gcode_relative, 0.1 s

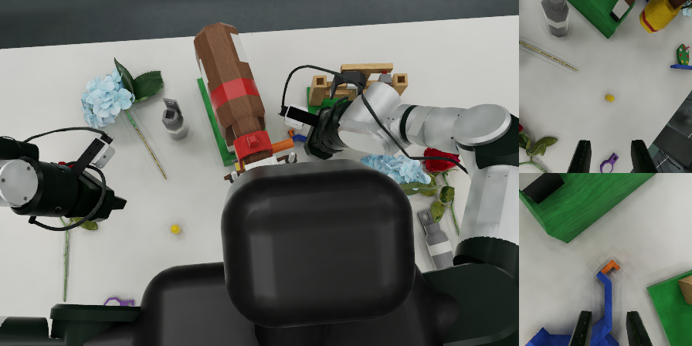R 387 -126 45, 15 31 -94, 91 -42 0, 31. L 249 289 229, 2 -49 -87, -59 -71 38, 35. Camera 60 26 1192, 22 -2 -98, -8 -100 0

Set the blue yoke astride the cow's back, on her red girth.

T1 G91 G1 X1.1 Y2.8 Z-6.9 A0.0 B0.0 C0.0 S30.9
